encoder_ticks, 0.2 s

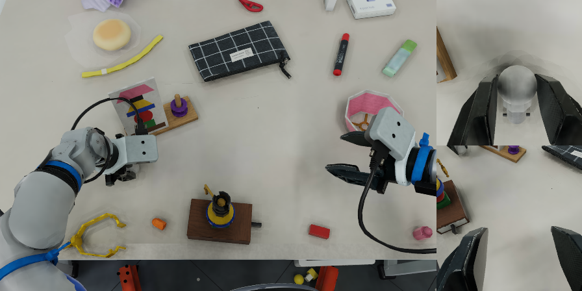R joints -45 -110 41 -16 86 17 43, 274 -193 171, 52 64 -57, 78 -63 0, 59. L joints -98 54 -125 33 -54 -1 -45, 366 166 19, 14 -22 -96, -99 -2 -14, 31. Camera 76 32 671, 43 -7 -90, -15 -99 0
1533,798,2517,1864,3027,2239,2532,59,930,2661,620,2424,1436,2032,1532,31

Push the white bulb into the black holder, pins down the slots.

1533,798,2517,1864,3027,2239,2532,59,907,2669,614,2409,1444,2043,1521,0
